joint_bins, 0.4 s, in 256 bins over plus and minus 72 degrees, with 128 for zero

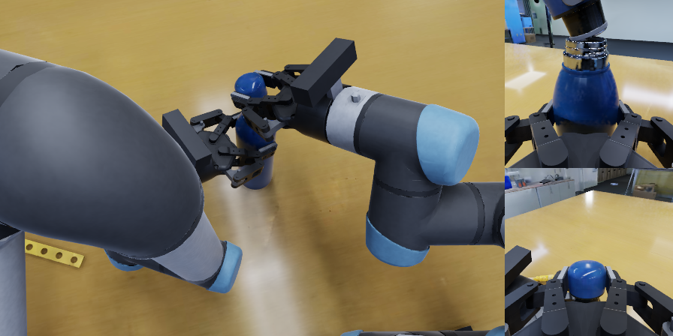R joints -195 -98 151 -198 -45 -26, 445 -49 273, 74 54 -41, 59 -81 0, 41. L joints -214 -51 134 -246 -125 10, 441 -54 158, 33 -91 -24, -94 -34 0, 65. Camera 75 53 772, 44 -12 -89, -26 -97 0

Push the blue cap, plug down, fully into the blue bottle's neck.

122 156 132 73 140 144 1 128 128 128 128 128 128 75
